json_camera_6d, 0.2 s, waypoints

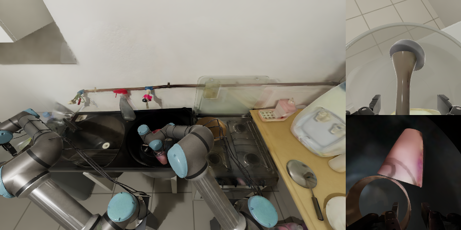R -156 296 1179, 14 65 75, -71 60 -38, 40. L -1079 247 942, -26 74 62, -86 -47 21, 88. Camera 970, -2 -66 -75
{"right": {"position": [-0.156, 0.296, 1.179], "rotation": [0.694, 0.478, -0.539, -0.707, 0.596, -0.382], "gripper": 0.040}, "left": {"position": [-1.079, 0.247, 0.942], "rotation": [-0.446, 0.473, -0.760, -0.855, -0.475, 0.207], "gripper": 0.088}}

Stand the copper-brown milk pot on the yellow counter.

{"right": {"position": [-0.154, 0.301, 1.185], "rotation": [0.695, 0.475, -0.540, -0.705, 0.596, -0.383], "gripper": 0.040}, "left": {"position": [-1.079, 0.246, 0.942], "rotation": [-0.447, 0.473, -0.760, -0.855, -0.475, 0.207], "gripper": 0.087}}
